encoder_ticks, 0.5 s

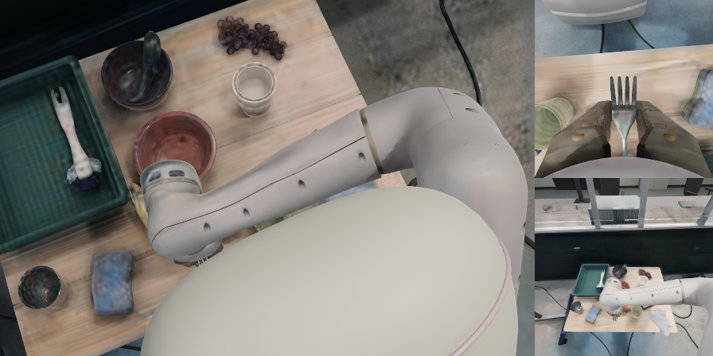R joints -19 44 86 106 -40 76 -94, 360 52 141, -8 1 -100, 10 99 0, 26. Camera 122 33 1277, 27 -12 -96, -41 -91 0
1828,2546,3025,3254,1594,2913,974,26

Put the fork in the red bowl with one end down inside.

1843,2569,2984,3153,1639,2976,889,0
